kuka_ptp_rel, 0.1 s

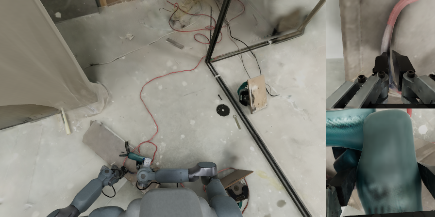R joints -27 86 -62 88 110 15 78, 300 142 125, 29 8 -95, -24 -96 -15, 76. L joints 72 -32 8 -94 -136 6 -31, 292 278 55, 25 -28 -93, 80 -47 36, 8. Camera 78 17 1524, 45 -1 -90, -3 -100 0

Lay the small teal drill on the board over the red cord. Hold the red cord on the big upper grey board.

R: PTP_REL {A1 -0.52, A2 0.22, A3 -0.25, A4 -1.71, A5 -0.07, A6 -0.14, A7 -1.62}
R: GRIP(34.1)
L: GRIP(0.0)
